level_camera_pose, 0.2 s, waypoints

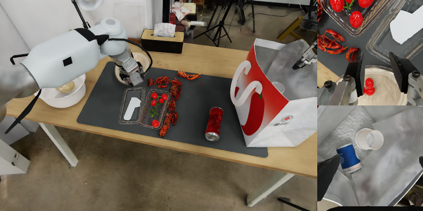R 439 416 487, 3 94 33, 67 -26 69, 98. L -91 640 592, 17 95 26, -81 29 -51, 32. Camera 753, 0 80 59, 100 0 0
R610604372503594533567474569098 L477660398517595526419529449032

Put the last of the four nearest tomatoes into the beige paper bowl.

L483660384519597518409524465031
